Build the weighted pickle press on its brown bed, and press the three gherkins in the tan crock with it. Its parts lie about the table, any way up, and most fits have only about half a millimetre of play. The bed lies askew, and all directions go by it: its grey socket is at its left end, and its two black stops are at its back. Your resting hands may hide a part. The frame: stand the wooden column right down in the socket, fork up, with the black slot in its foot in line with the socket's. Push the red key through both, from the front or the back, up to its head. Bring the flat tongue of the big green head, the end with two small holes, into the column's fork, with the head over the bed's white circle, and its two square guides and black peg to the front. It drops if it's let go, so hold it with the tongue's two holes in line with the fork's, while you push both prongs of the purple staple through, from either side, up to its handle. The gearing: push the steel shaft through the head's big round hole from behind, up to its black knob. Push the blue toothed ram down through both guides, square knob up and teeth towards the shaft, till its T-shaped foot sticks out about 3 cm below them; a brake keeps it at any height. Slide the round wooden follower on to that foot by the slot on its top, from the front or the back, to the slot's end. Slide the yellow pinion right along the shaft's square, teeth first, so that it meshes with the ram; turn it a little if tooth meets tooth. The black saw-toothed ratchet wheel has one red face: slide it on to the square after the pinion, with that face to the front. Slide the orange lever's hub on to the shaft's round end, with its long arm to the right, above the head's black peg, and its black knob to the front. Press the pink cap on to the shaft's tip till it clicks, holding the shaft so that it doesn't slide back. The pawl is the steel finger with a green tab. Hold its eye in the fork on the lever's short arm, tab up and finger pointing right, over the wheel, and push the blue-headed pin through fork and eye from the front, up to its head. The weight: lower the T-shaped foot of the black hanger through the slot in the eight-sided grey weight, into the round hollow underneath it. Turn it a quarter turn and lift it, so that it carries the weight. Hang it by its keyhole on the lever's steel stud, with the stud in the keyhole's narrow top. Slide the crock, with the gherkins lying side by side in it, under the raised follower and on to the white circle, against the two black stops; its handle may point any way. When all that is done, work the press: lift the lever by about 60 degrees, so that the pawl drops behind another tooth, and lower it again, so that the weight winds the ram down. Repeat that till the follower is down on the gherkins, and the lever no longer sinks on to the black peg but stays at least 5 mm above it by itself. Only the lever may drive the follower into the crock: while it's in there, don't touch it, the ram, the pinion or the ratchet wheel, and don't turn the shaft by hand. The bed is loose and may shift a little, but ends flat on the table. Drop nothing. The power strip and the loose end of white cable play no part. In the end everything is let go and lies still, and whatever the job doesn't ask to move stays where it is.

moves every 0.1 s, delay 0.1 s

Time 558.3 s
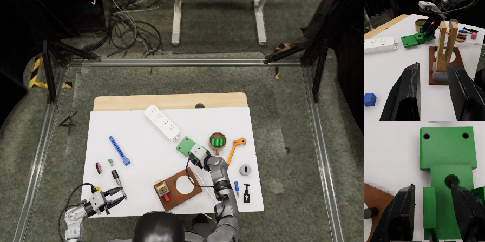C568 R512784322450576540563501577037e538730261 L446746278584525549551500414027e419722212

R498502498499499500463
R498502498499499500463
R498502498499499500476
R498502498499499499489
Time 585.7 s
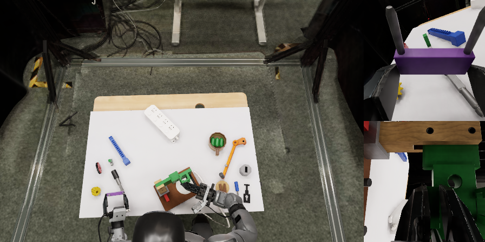C568 R498766289407500536500400500012e552731245 L430777283483505598590541513068e444740214

L522489515507514518490
L522490514506514518490
L523490514506514518490
L523490514506513518490
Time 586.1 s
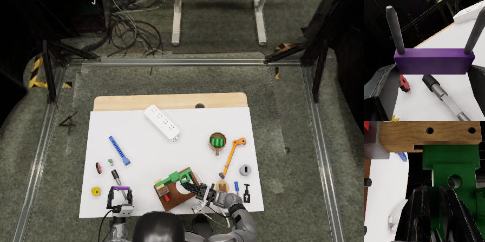C568 R498766289407500536500400500012e552731245 L437774288499496600580559503068e441741218

L523488515507513519490
L523488516508513519490
L523488516508514519490
L523488516507514518490
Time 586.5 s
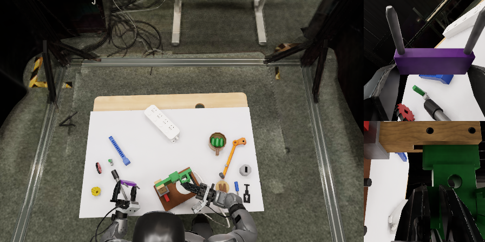C568 R498766289407500536500400500012e552731245 L444770293517491598565576496068e439740220

L522488515507513518490
L522487516508513518490
L522488516508513519490
L522487516508513519490
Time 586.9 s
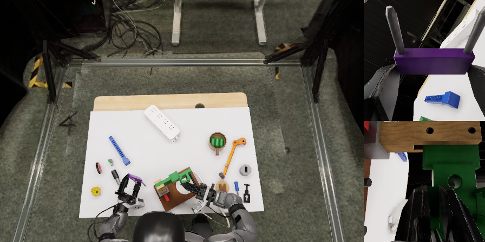C568 R498766289407500536500400500012e552731245 L451767298535490593546589492068e436740224

L522487516507513518490
L521486517508513518490
L521487517508513518490
L514490512506508512490
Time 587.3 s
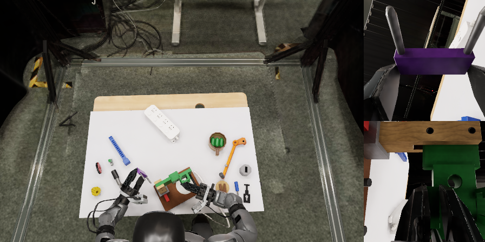C568 R498766289407500536500400500012e552731245 L458764303552493585524597493068e434739227

L512491510505507511490
L511490510505507510490
L512489512506507511490
L509490510505505507490
